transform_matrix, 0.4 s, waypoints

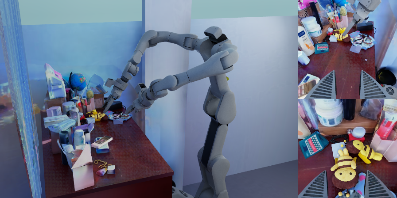R 682 -221 81, 57 -8 -82, -14 -99 -1, 83. L 590 130 181, 21 -74 -64, -97 -23 -6, 54. Camera 1048 1688 853, -32 -88 -34, -94 34 0
right matrix: 0.809 -0.142 0.570 0.682 -0.119 -0.990 -0.077 -0.221 0.575 -0.005 -0.818 0.081; gripper: 0.083
left matrix: 0.104 -0.972 0.209 0.590 -0.636 -0.226 -0.738 0.130 0.765 -0.056 -0.642 0.181; gripper: 0.054

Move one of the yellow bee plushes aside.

right matrix: 0.813 -0.139 0.565 0.687 -0.114 -0.990 -0.081 -0.218 0.571 0.002 -0.821 0.031; gripper: 0.087
left matrix: 0.104 -0.972 0.211 0.590 -0.636 -0.228 -0.737 0.130 0.765 -0.057 -0.642 0.181; gripper: 0.055
